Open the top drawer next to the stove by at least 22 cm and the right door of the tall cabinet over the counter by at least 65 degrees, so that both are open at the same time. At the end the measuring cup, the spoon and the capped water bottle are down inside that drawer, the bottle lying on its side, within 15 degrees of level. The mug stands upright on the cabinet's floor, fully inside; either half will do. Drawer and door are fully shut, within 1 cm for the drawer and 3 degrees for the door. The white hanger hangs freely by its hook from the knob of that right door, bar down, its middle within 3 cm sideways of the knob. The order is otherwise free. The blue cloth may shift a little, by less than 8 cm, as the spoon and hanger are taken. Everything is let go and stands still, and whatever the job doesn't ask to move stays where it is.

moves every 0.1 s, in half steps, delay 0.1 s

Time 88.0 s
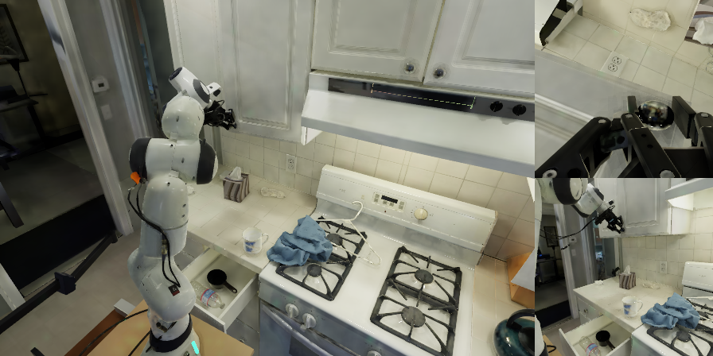C531 R460624561548575545413537532034e439590414

R489510396502486489490
R493510394502484489490
R493510382502480492490
R497510403502488492490
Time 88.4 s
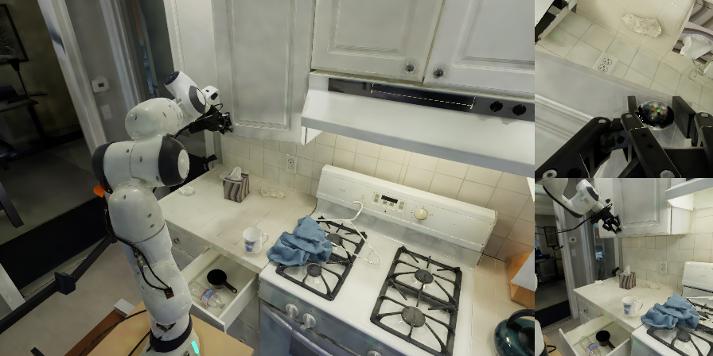C531 R457624550543575550410538521034e426584398

R503510397502488492490
R506510392502486492490
R509510382501482494490
R511510402500488493490
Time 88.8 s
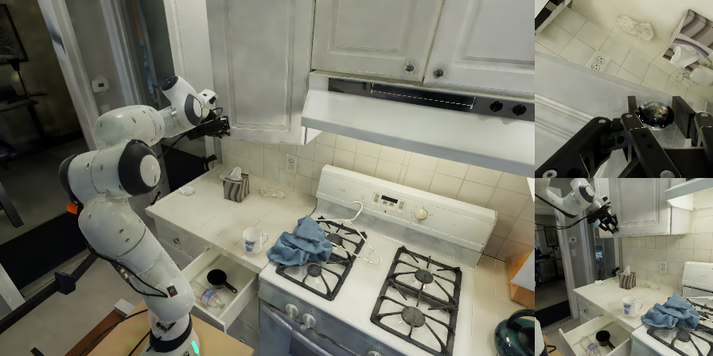C531 R455624539538574555408539512034e414583385

R517510396499488495490
R522510392500486496490
R524510384500482496490
R524510405500488496490
